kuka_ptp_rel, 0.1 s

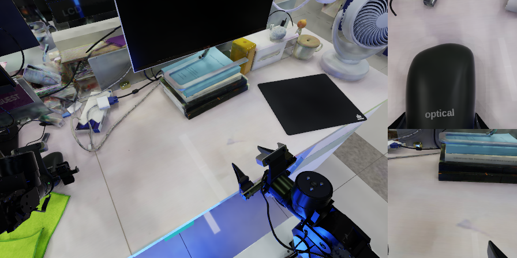R joints 6 0 0 -10 1 -2, 237 -290 92, 98 5 -22, 6 -100 5, 88. L joints -14 113 70 -2 -9 -5, 499 201 25, 68 -2 -73, -9 -99 -5, 59. Camera 67 -24 600, 52 -30 -80, -50 -87 0

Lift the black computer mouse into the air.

L: PTP_REL {A1 -0.06, A2 -1.60, A3 0.76, A4 -2.28, A5 1.42, A6 1.21}
L: GRIP(18.7)
